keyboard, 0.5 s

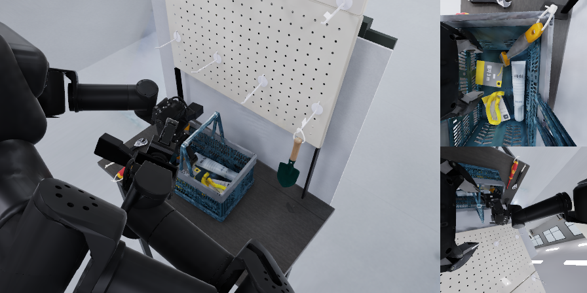R -141 649 606, 2 35 94, 45 -84 31, 106. L -132 909 737, 7 100 -3, 83 -8 -55, 88. Camera 1013, 0 75 66, 100 0 0

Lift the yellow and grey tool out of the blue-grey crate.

L> d1 f18 s2 e1 j1
